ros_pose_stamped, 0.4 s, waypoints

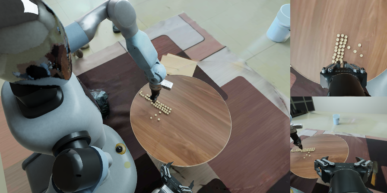R 307 -323 266, 79 23 -57, 27 -96 -1, 104. L 452 117 46, 1 0 -100, -82 -57 -1, 10. Camera 83 -387 1152, 26 44 -86, 86 -51 0
right_pose: {position: {x: 0.3066, y: -0.3227, z: 0.2660}, orientation: {x: -0.878, y: -0.119, z: -0.459, w: 0.068}}
right_gripper: {position: 0.1036}
left_pose: {position: {x: 0.4520, y: 0.1167, z: 0.0456}, orientation: {x: -0.887, y: 0.462, z: -0.002, w: 0.002}}
left_gripper: {position: 0.0102}

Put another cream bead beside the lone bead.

left_pose: {position: {x: 0.4557, y: 0.0538, z: 0.0461}, orientation: {x: -0.887, y: 0.461, z: -0.003, w: 0.000}}
left_gripper: {position: 0.0042}
